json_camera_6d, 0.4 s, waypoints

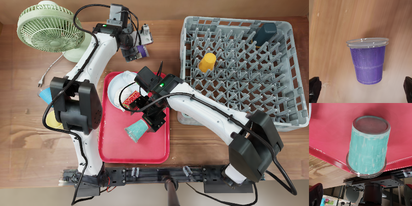R -50 68 671, -45 53 71, 69 71 -9, 83. L -83 -248 767, 26 -17 95, 28 95 9, 90. Camera 783, -1 -30 -96
{"right": {"position": [-0.050, 0.068, 0.671], "rotation": [0.560, -0.454, 0.693, 0.695, 0.713, -0.094], "gripper": 0.083}, "left": {"position": [-0.083, -0.248, 0.767], "rotation": [0.922, -0.247, -0.299, 0.285, 0.954, 0.092], "gripper": 0.090}}

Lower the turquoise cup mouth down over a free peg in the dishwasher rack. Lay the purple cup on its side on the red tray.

{"right": {"position": [-0.055, 0.080, 0.688], "rotation": [0.572, -0.421, 0.704, 0.699, 0.699, -0.150], "gripper": 0.083}, "left": {"position": [-0.080, -0.243, 0.781], "rotation": [0.920, -0.235, -0.314, 0.265, 0.962, 0.058], "gripper": 0.091}}
